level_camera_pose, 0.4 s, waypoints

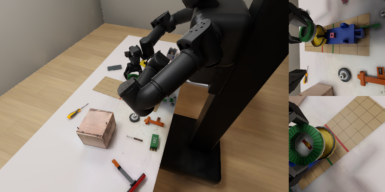R -80 699 828, -8 99 -12, 90 13 43, 96. L -12 635 719, -46 87 20, -41 0 -91, 100. Camera 851, 0 73 68, 100 0 0
R480675457492599488590513543096 L497659430454587520459500409100

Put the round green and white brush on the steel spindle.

R476683457500600499593501535055 L500674436455587520459500409100
